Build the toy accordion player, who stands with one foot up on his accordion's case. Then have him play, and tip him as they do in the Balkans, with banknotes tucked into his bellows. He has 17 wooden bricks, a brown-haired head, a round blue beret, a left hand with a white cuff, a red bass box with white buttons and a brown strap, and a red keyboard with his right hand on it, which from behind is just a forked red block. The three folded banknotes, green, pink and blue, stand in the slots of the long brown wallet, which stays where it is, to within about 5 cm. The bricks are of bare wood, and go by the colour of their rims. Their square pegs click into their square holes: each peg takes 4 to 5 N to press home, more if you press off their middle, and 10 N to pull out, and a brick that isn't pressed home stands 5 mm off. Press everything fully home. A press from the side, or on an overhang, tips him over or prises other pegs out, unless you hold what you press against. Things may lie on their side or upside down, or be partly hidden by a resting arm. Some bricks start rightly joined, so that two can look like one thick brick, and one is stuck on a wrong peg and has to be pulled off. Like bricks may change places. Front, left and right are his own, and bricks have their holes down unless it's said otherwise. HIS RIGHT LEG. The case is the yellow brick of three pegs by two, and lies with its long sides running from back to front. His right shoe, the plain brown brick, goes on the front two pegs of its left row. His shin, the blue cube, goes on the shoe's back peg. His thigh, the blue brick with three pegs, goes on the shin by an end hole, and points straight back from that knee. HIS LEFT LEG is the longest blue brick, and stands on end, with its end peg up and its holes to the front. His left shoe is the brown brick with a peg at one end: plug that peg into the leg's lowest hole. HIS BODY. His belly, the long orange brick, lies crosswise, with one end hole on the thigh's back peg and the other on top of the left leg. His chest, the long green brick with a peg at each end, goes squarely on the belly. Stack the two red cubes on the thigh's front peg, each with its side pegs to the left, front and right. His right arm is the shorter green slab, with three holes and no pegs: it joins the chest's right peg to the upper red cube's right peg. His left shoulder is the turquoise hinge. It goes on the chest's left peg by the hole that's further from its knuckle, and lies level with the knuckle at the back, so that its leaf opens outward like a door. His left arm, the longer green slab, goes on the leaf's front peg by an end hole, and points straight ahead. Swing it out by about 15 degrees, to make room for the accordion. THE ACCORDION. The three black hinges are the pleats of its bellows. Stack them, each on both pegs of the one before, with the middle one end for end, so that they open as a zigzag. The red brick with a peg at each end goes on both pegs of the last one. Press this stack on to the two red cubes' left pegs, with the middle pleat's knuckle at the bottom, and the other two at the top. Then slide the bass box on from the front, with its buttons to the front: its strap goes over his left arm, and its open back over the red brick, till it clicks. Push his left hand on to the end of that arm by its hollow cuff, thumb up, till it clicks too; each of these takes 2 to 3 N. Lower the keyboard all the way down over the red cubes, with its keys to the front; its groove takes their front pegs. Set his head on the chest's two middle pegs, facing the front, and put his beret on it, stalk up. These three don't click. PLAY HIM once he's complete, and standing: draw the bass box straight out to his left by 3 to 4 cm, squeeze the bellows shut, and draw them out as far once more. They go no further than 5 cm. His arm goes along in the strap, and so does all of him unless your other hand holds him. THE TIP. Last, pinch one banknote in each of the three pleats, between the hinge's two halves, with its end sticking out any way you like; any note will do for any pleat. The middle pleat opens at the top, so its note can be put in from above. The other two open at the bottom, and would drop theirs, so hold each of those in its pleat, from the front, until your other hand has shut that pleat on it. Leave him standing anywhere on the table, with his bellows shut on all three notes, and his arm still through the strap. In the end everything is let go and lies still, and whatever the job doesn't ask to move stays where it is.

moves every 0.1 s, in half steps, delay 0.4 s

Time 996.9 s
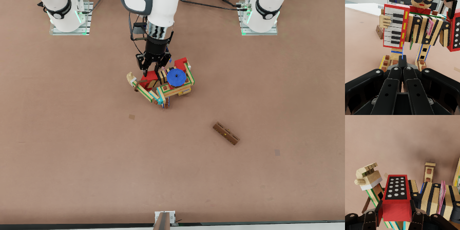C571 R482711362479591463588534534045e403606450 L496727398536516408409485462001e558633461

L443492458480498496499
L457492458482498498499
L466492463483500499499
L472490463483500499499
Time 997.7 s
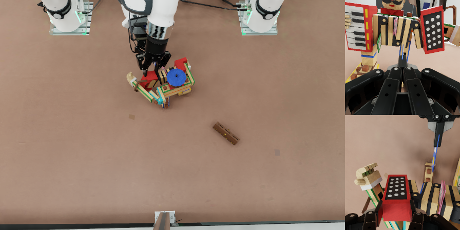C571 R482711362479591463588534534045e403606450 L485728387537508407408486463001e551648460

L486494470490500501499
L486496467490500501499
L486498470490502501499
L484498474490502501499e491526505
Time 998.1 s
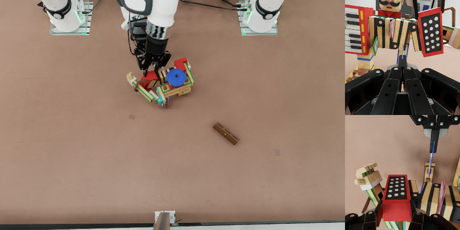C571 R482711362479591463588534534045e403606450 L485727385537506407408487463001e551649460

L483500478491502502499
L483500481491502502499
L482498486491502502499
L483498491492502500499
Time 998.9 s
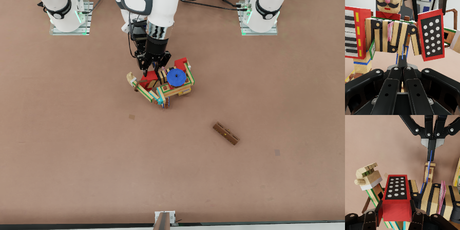C571 R482711362479591463588534534045e403606450 L485727382537505407408487462001e551649459

L483498491491502502499
L483498491491502502499
L483498491491502502499
L483498491491502502499
L485498492491500502499
L485500495493500501499
L489502497
L493500498
L496498498
L497496497
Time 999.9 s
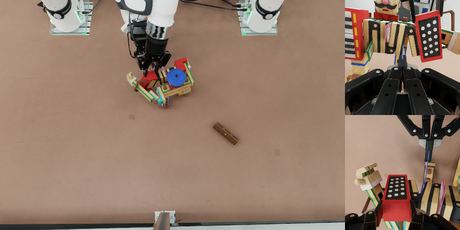C571 R482711362479591463588534534045e403606450 L484727381537503407408486463001e550650460

L497494497
L499494499
L499496499
hold
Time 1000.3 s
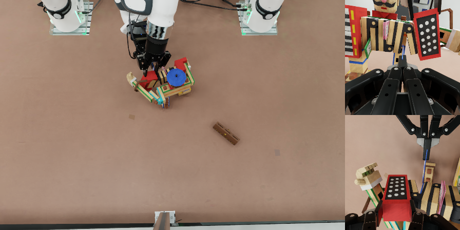C571 R482711362479591463588534534045e403606450 L483727381537503407408485463001e550651460

hold
L501498501
L503496503
L503498503
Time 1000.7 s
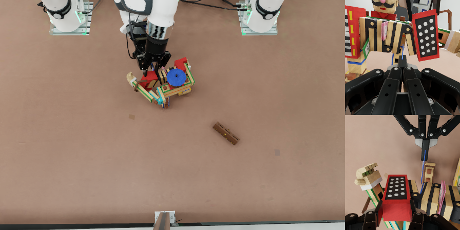C571 R482711362479591463588534534045e403606450 L483727380536503407408485464001e549652460

L503498503
hold
L502496496
L502492490497498500499
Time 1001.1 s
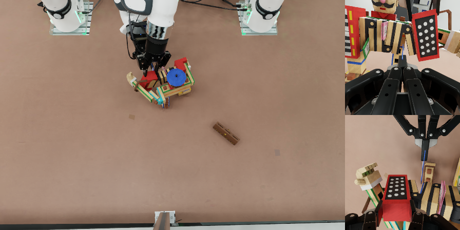C571 R482711362479591463588534534045e403606450 L483727380537502407408485464001e549652460

L504494483
L507496478
L510500472
L511504471
L511506468
L511508468
L508508474
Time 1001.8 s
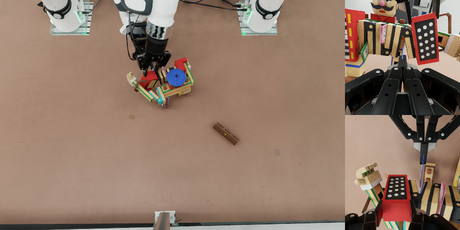C571 R482711362479591463588534534045e403606450 L483726378537500407408484463001e549652459

L508510476
L508510476
L507510478
L508510476
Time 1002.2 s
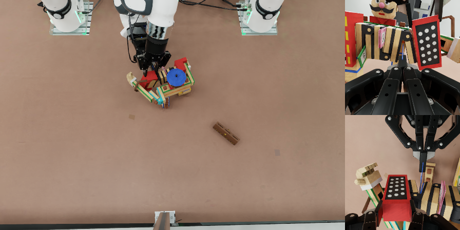C571 R482711362478591463588534534045e403606450 L485725375538499408409484462001e549652458

L510512475
L509512481
L508512485
L508510490
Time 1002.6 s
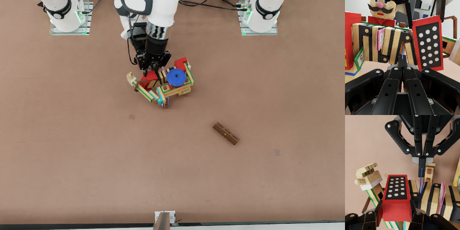C571 R482711362478591463588534534045e403606450 L485725373539499408409484462001e550653457

L506510492
L506510492
L506510492
L506510492
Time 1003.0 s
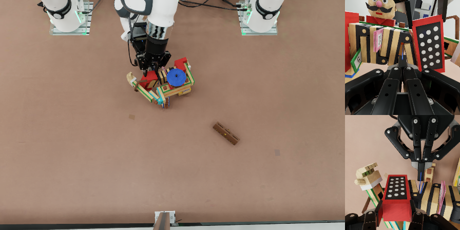C571 R482711362478591463588534534045e403606450 L486725371539499408409484462001e550653457

L506510492
L507508493
L507502496
L506498500
L503494503
L503492506
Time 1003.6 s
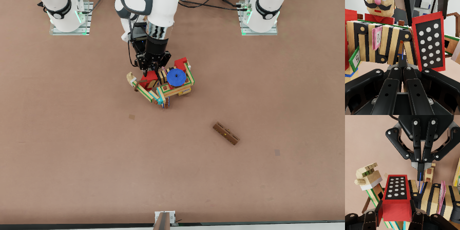C571 R482711362478591463588534534045e403606450 L486727370538500407408485463001e550652456

L501492507
L501494507
L500494506
L500494506
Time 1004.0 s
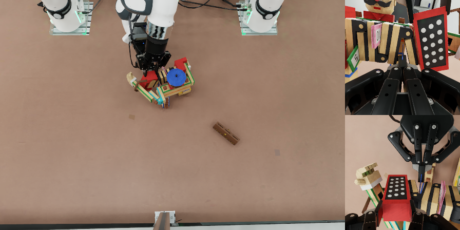C571 R482711362478591463588534534045e403606450 L487727370538500407408485463001e550652456

L501494504
L503494506
L503494506
L503494506
L500494506
L500494506
L500494506
L501496504
L501498504
L501498504
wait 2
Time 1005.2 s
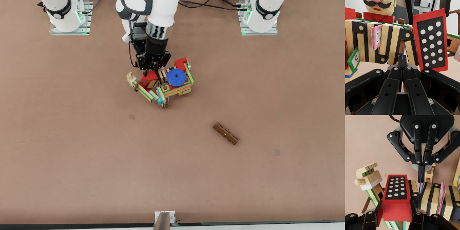C571 R482711362478591463588534534045e403606450 L486727370537501407408485463001e550651456

hold
hold
hold
R499502499500500497490 L503500497
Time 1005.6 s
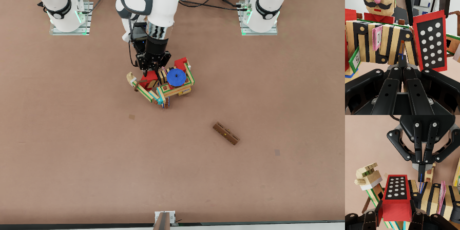C571 R482711362478591463588534534045e403606450 L486726370537501407408485463001e550651456

R499502499503500492490 L503498497497498497499
R497504497505500487490 L504496499499498496499
R496506498505502485490 L504492499499498493499
R493506501508500482490 L504490502500500492499
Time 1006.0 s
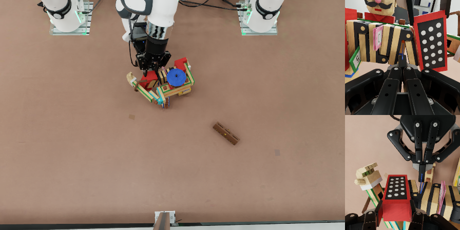C571 R482711362479591463588534534045e402606450 L487727370537501407408484463001e550651456

R494506505508500482490 L504488502501500489499
R495506507509498481490 L504484502502500487499
R497506508509496481490 L504482502504500486499
R497506508509496481490 L503484503504500486499
R497506508508496482490 L503486503504498486499
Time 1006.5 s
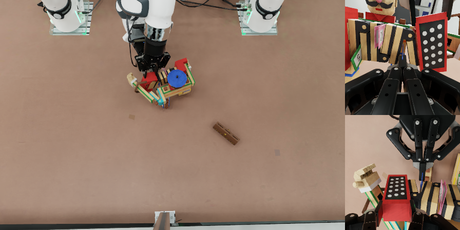C571 R482712361483592465590529532045e401606449 L487727370537501407408485463001e551650456

R497506508508496482490 L504490502504498486499
R498506507508496482490 L504490502504498486499
R498506507508496482490 L504492502504498486499
R500506508508496482490 L506492503504498486499
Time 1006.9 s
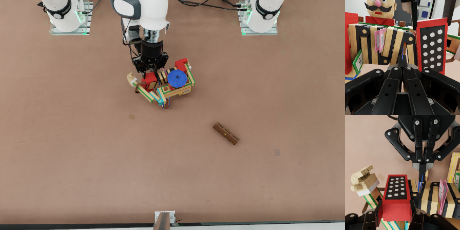C571 R482712361490594468592521533045e398604449 L487725370537501407408488463001e551649456

R500506508508496482490 L506492503502498485499
R500506508508496482490 L506492503502498485499
R500506508508496482490 L506492503502498485499
R500506508507496481490 L507492502504498486499
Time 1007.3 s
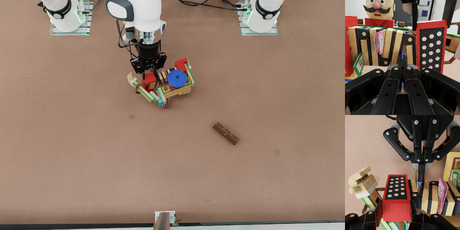C571 R481713361496595470593514533045e396603449 L488725370537501407407492463001e551649456

R500506508507496481490 L507492502504498486499
R501504510507496481490 L508492503504498486499
R498504510508498482490 L506490503504498486499
R498504510508498482490 L506490503504498486499
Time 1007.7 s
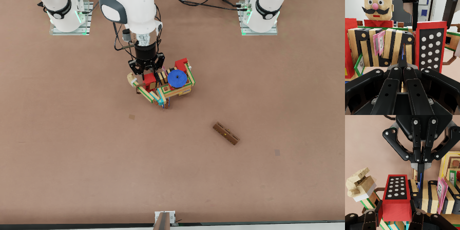C571 R481713361502596473594507534045e394603449 L488725370537501407407496463001e551649456

R498502510505498485490 L506490503504498486499
R498502510503496489490 L506492503503498489499
R499500511502496493490 L506492503502498490499
R501500510503496494490 L504492502500498492499
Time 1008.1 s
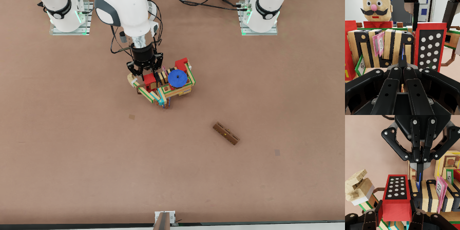C571 R481714361509597476594499533045e392602449 L488725370537501407407500463001e551648456

R500500508502498496490 L506492500500498492499
R500500508502498496490 L506490500500498492499
R500500508502498496490 L506490500500498492499
R500500508502498496490 L506492500500498492499
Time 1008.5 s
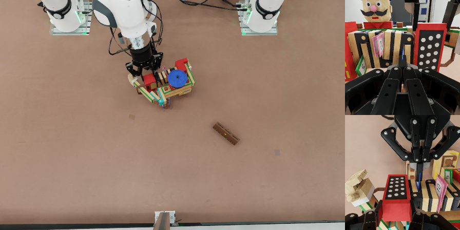C571 R481714361512597477594497534045e391602449 L488725370537501407407501463001e551648456

R500500508502498496490 L506492500502498493499
R500500508 L504490502502498493499
R500498508 L504490502500498494499
R501498507 L504490499500498494499
R501498507 L504490499500498494499
R501498504 L504490499500498494499
R501498504 L504490499500498494499
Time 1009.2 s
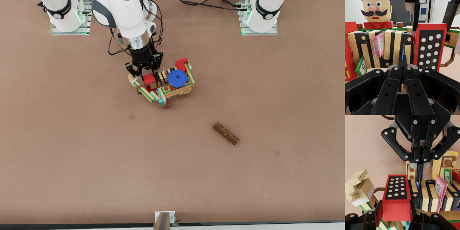C571 R481714361513596477594495534045e391601449 L488725371536501407407502464001e551648456

R501498504 L504492499500498494499
R501498504 L504492499500498494499
R501498504 L503492497500498494499
L503492497500498494499
L503492497500498494499
L503492497500498494499
L503492497500498494499
L503494497
L503496500
hold
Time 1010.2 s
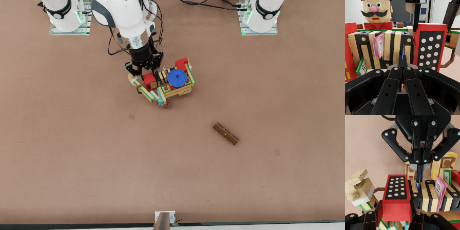C571 R481714362514596477594495534045e390601449 L488725371536501407407502464001e552648456

hold
hold
hold
hold
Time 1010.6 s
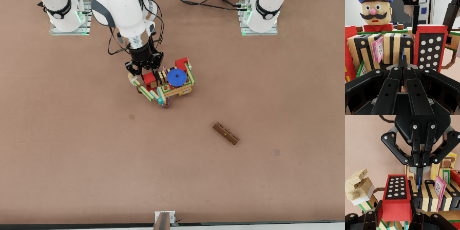C571 R481714362514596478594495534045e390601449 L489724370537500407407504463001e552647456

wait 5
L500500503
R501498499 L500500503497498503499
R503498500500500503490 L503500503497498506499
R504496499498500504490 L503498503495498507499
R506496500 L503500503497498508499
R507496499497500506490 L504500502495498510499
R507496499498500507490 L504502502497500511499
R509496498497502508490 L506502500495500513499
R509496495495502507490 L504502499497498511499
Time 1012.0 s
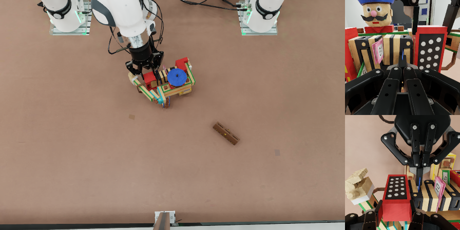C571 R481714363514597478594495535045e390601449 L489724371537500407407504463001e552647456

R509496495495502507490 L506502497498498510499
R509498492496502504490 L504502496500498508499
R509498492496502504490 L506502495500498508499
R509498492496502504490 L506502495500498508499
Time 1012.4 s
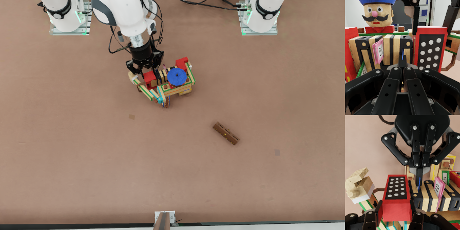C571 R481714363513597478594496535045e390601449 L489723371537499407407502463001e552647456

R509498492496502504490 L506502495500498508499
R509498492496502504490 L506502495500498508499
R509498492496502504490 L506502495500498508499
R509500492496502504490 L506502495498498507499
R509500492 L504504496
R506502492 L504504496
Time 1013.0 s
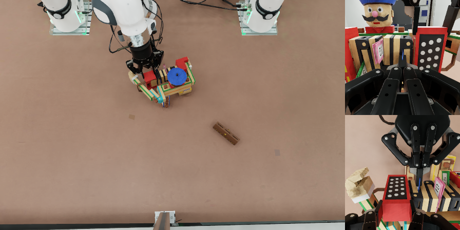C571 R481714364512597478593496536045e390601449 L489723372537499407407501463001e552647456

R505504493 L503506497
R505504493 L503506497
R505504493 L503506497
R505504493 L503506497
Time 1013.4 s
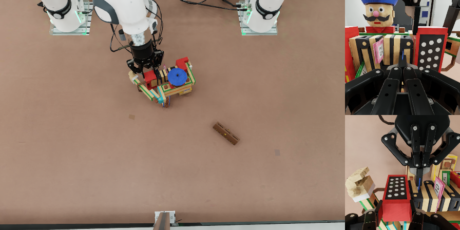C571 R482713363511597477594498535045e391601449 L489723371538499407407498463001e552647456

R505504493 L501506499
R505504493 L501506499
R503504494 L501506499
R503504494 L500506500
R502506496 L499506501
R499504496 L499506501
R499504496 L497506503
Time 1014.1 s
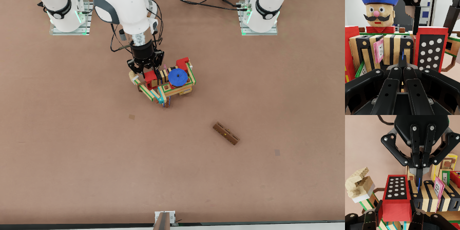C571 R482713363511597477594498535045e391601449 L490723371538499408408498462001e552647456

R499504496 L497506503
R499504496 L497506503
R499504496 L497506503
R499504496 L497506503
R499504496 L497506503
R499504496 L497506503
R497504497 L497506503
R497504497 L497506503
R497502497 L499504501
L499504501
hold
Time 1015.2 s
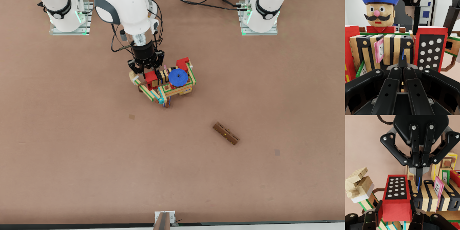C571 R483713363510597476594498535045e391602449 L490723371538499408408498462001e552647456

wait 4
L499502501501502499514
L499502501500502500511
L499500501500502500511
hold
L500494497
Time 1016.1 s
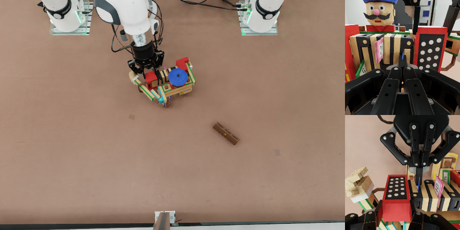C571 R483713363510597477594499535045e392602449 L490724371538499408408498462001e552647456

L500494497
L500494497
L500494497
L500494497
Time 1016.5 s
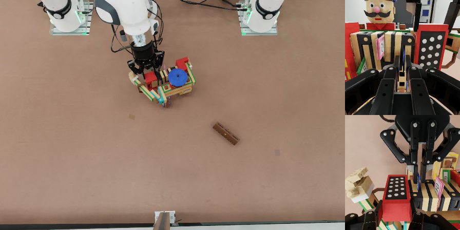C571 R482713362510597476594499535045e392602449 L490724371538500407407498462012e551647457

L500494497
L492494518
L484492539
L488488567501500501500
L496484590503498503500
L504480591503496503500
L531472582505494506500
L559468571508492512500
L580466562511490515500
L573466545509492510500
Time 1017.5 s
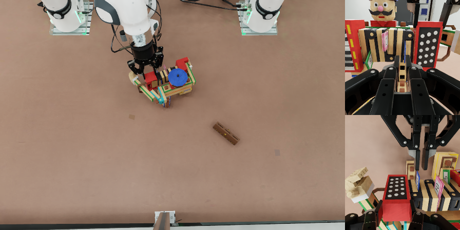C571 R482713362510597476594499535045e392602449 L487725381537502407407497463012e552646459

L580464538512492513500
L587468537516490518500
L596472537519488524500
L574478525516492518500
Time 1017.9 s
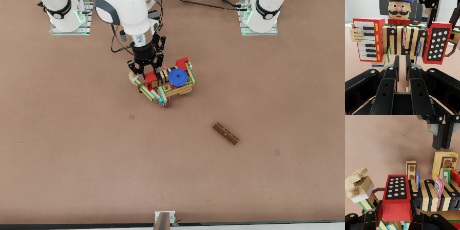C571 R482713362510597476594499535045e392602449 L494722391540507408409493460012e555639462

L577476519520490525500
L584480518523488531500
L572484513521488527500
L573480509523486531489
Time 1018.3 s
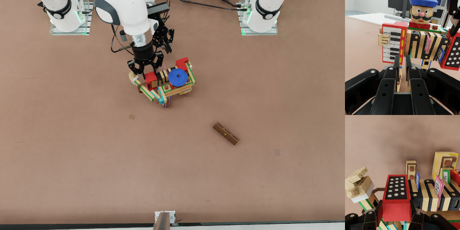C571 R482713362510597476594499535045e392602449 L505719397544516411412487454012e562628463

L573480509524484535489e597418506
L572482508525482542489e607418508
L570478506528480545500
L568476503526478547500
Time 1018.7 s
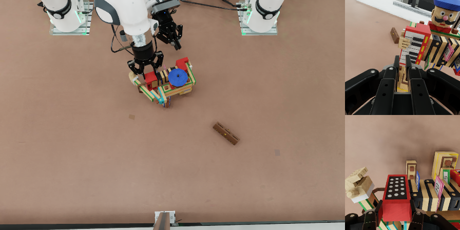C571 R482713362510597476594499535045e392602449 L515717399546530417417480447012e571617462

L564476502526478547500
L559480500525478548499
L557482500525478548499
L552484501522478548499
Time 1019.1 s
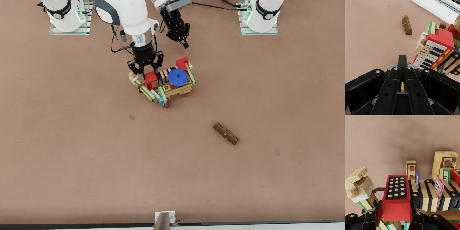C571 R482713362510597476594499535045e392602449 L524716400547550427429472436001e584607462

L550482501522478548499
L545482499522476548499
L543480499522476548499
L538480498522476548499
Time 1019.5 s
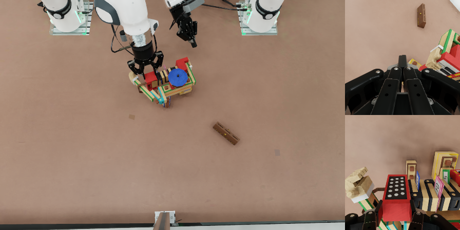C571 R482713362510597476594499535045e392602449 L532715399541568440445465424001e599600463

L536480495520476549499
L531480493519476548499
L529482493520478546499
L523482490520478546499
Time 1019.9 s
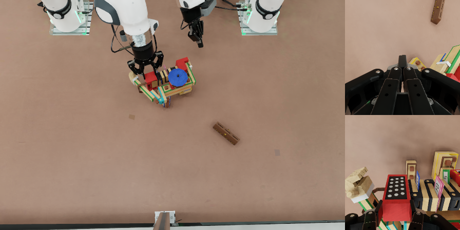C571 R482713362510597476594499535045e392602449 L538714398530583453465464414001e613596465

L520482487520480546499
L515482481520480546499e553502535
L510482478519480545499e544502533
L503484470518480543499
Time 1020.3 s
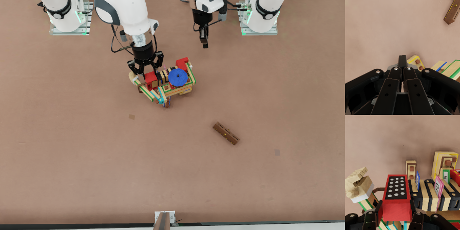C571 R482713362510597476594499535045e392602449 L542714397515593466488467406001e625594468

L497488467516478542499
L485492462519478542499
L478496458519478542499
L461504451519480539499
